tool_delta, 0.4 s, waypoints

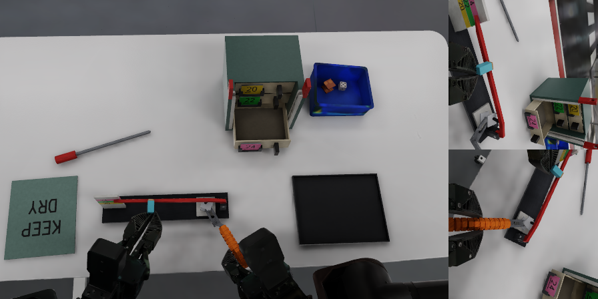R 53 784 117, -32 78 54, 86 0 51, 18. L -110 791 182, 28 51 82, 95 0 -33, 0. Camera 858, 3 92 38, 100 -4 0

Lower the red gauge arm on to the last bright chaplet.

R525502512499501500482 L523504493500501500500
